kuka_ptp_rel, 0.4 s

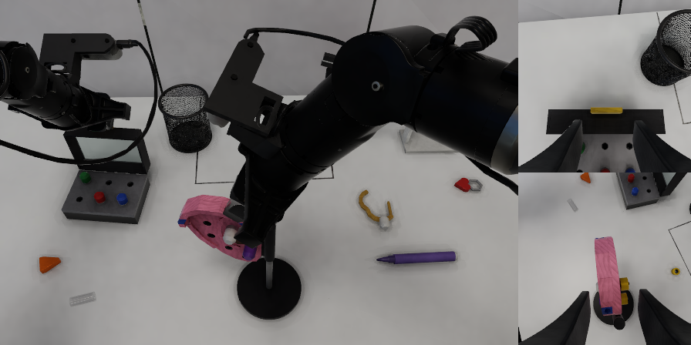R joints 43 97 -83 18 55 -37, 274 22 242, 16 49 -86, 95 -31 0, 40. L joints -4 108 -80 0 34 1, 483 258 151, 53 -6 -85, -11 -99 0, 42. Camera 2 0 623, 62 0 -78, -1 -100 -1

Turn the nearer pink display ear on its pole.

R: PTP_REL {A1 -0.38, A2 3.16, A3 0.15, A4 3.55, A5 -1.64, A6 -7.66}
R: GRIP(38.5)
L: GRIP(41.6)
